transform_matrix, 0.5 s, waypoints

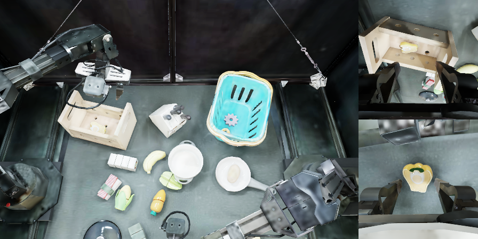R -223 -6 16, -4 -10 -99, 11 99 -10, 61. L 265 214 170, -25 17 -95, -9 -98 -15, 62. Camera -160 -5 850, 44 -2 -90, -1 -100 1
right matrix: -0.993 0.111 -0.042 -0.223 0.114 0.989 -0.098 -0.006 0.030 -0.102 -0.994 0.016; gripper: 0.061
left matrix: 0.964 -0.092 -0.250 0.265 -0.049 -0.984 0.173 0.214 -0.262 -0.155 -0.953 0.170; gripper: 0.062

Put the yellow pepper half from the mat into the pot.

right matrix: -0.993 0.109 -0.044 -0.225 0.113 0.989 -0.090 -0.005 0.034 -0.095 -0.995 0.016; gripper: 0.003
left matrix: 0.963 -0.093 -0.251 0.265 -0.049 -0.984 0.174 0.214 -0.263 -0.155 -0.952 0.170
